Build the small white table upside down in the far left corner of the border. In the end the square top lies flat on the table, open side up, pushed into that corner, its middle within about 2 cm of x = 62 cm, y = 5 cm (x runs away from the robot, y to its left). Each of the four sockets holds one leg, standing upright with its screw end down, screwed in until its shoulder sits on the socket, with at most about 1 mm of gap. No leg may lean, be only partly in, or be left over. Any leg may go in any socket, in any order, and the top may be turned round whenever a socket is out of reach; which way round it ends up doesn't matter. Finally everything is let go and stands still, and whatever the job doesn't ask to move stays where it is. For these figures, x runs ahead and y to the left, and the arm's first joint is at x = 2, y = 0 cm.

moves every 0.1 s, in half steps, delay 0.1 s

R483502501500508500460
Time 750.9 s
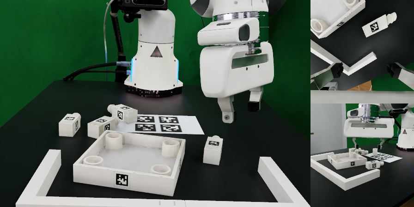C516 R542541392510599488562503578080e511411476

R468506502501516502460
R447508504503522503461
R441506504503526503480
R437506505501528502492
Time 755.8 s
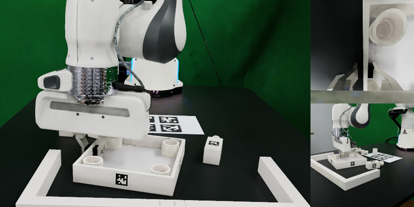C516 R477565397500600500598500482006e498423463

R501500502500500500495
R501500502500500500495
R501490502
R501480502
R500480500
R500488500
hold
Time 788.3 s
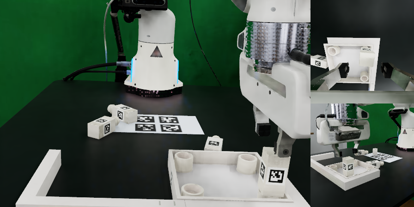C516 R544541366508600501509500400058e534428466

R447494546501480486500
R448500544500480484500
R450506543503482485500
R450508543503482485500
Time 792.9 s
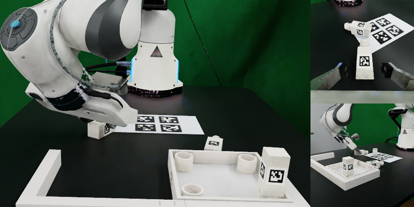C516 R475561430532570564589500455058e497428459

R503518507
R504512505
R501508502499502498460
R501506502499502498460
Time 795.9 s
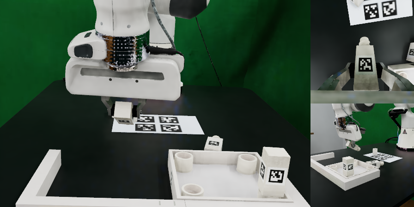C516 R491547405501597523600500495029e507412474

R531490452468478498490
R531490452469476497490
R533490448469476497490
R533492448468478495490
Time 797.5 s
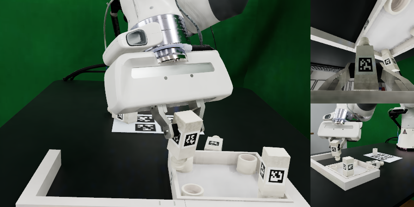C516 R515542368529584455585499552029e480426465

R522496482487488493490
R511502481487490490490
R499506486490492490490
R509496485489492493490
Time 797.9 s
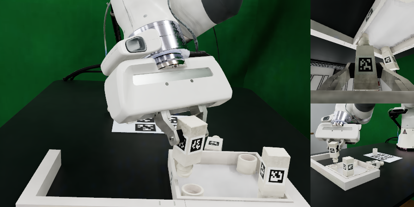C516 R517542365536579451581499559030e471432464

R513498487488492492490
R509502485487490490490
R504502486487490490490
R498500491493496495490
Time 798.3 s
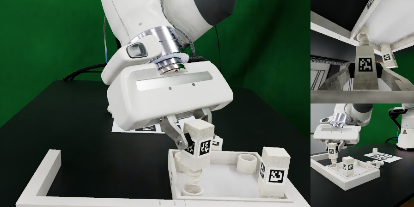C516 R519543363544573448577500564030e463440464

R502494496
R505492496
R500496497
hold
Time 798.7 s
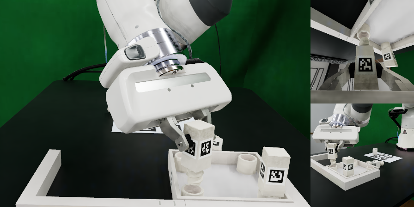C516 R520543362546572447576500565030e460442464

hold
hold
hold
R503506500500500500506
R503514500
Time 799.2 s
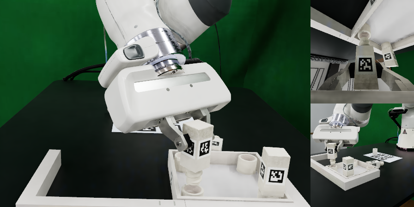C516 R519542362546571447576500565030e460442464

R502520499
R499520498
R499518498
R500516500
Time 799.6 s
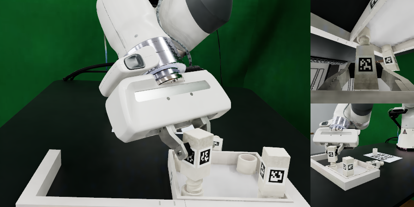C516 R520546362546571447576499565030e460445463

R502514499
R502510499
R502510499
R500514500
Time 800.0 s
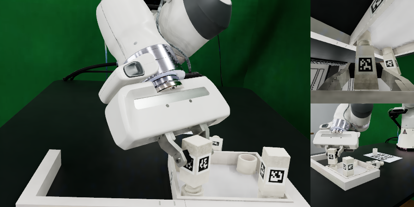C516 R520548362545571447576500565030e459447462

R500512500
R502506499
hold
hold
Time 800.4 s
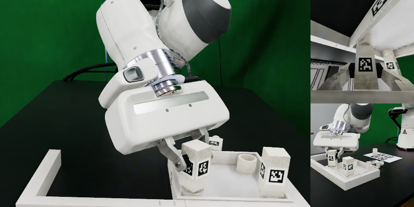C516 R519550362545571447576500565030e459448462

hold
R500500500500500500529
R500500500500500500529
R500500500513500510518
R498502501524500520500
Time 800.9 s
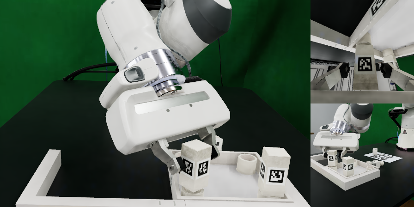C516 R519550362545572448576499565057e462446461

R503492495529502526500
R508494494527502524500
R496510501527498524500
R492508499527494524500
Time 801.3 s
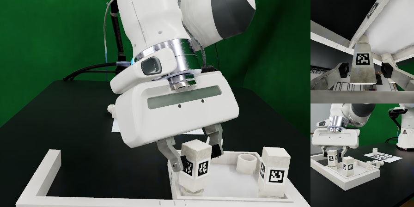C516 R520550362532587463576499565058e485432459

R496502501526488525500
R496500501526484525500
R493502501526484525500
R493500498524484527500
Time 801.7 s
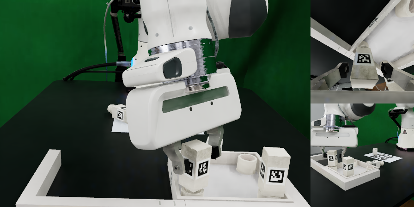C516 R520550362518597483569500572058e501428459

R497500500523484528500
R497502500523484528500
R496504498514472517500
R495502497504462505500
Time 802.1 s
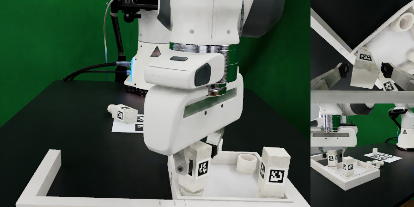C516 R520550362501600499557500582058e509429458

R493504501499434498500
R493504503500410500500
R500502503502404499500
R498502501502406499500
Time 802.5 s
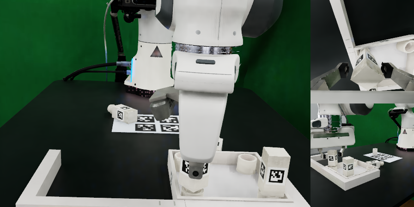C516 R520550362499600500506500600058e506430457

R497502500502406499500
R498504501502404499500
R498504501502404499500
R497502500502404499500
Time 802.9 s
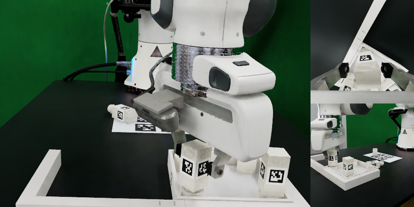C516 R520550362499600500437500578058e500431457

R496500501502404499500
R498500501502404499500
R498502501502406499500
R498502501502406499500
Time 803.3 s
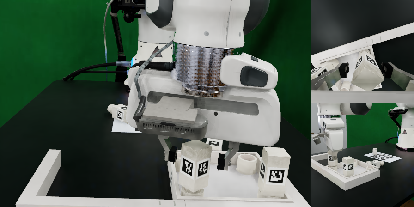C516 R519550362499600500401499515058e494432456

R498502501502404499500
R498500501502404499500
R497502500500428497500
R497502500500452497500
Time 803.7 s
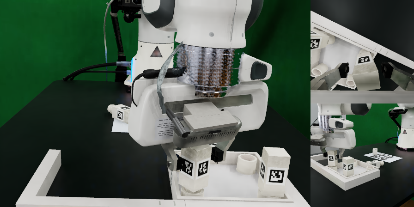C516 R519550363499600500415499448058e490434456

R498502501502478499500
hold
hold
hold
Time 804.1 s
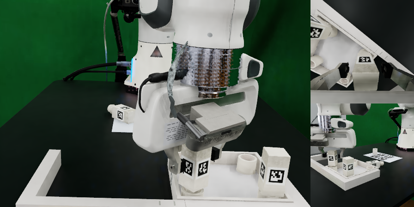C516 R519550362500600500423500436058e488434456

hold
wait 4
R500498500500498500468
R501498502500498500468
R501498502500500500482
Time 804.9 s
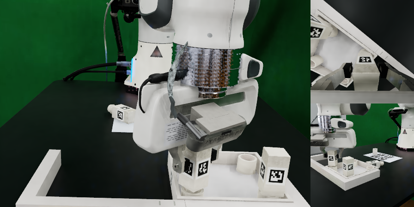C516 R519550363500600501424501435037e487435456

hold
R501498502498520501500e493502501
R500498500498540501500e498500501
R498500501500568500500
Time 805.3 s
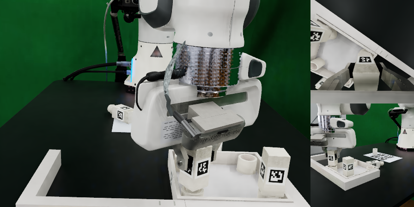C516 R519550363500600500417500444030e487434456

R501502502500594500500
R503500500500600503500
R504500502500600503500
R503500500498602501500
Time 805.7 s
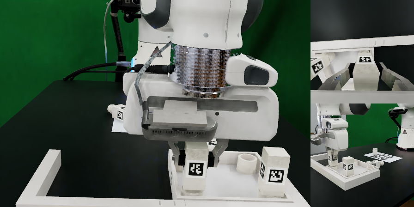C516 R519550363500600501401500511030e491433456

R503500500498602501500
R504500502498600501500
R504500502498600501500
R504500502498602501500
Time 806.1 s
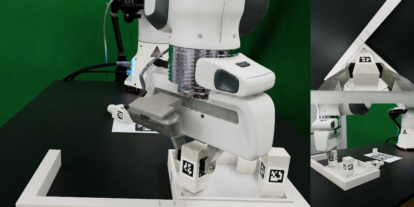C516 R519550363500600501437499578030e496432456

R504500499498602501500
R504500499498600501500
R503500500498600501500
R503500500498602501500
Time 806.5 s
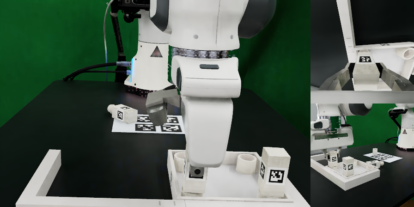C516 R519551362500600501511499599030e503431457

R501500502498602501500
R501500502498602501500
R501500502498602501500
R500500500500600503500
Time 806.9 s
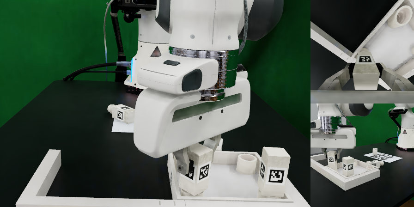C516 R519551362501600501578499562030e509430457

R500500500500600503500
R500500500498602501500
R502502499498602501500
R502500499500602500500
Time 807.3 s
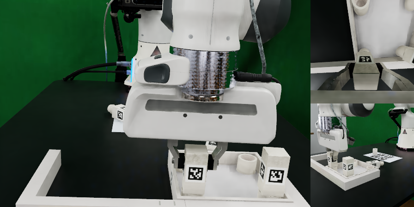C516 R519551363500600500599500488030e516431458

R502500499501602502500
R502500499501600502500
R502502499500600503500
R502502499498602501500
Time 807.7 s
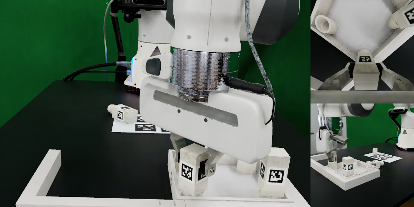C516 R519551363501600501562500422030e523432459

R502502499500602503500
R499500498501576502500
R499500498501550502500
R497500500498524501529
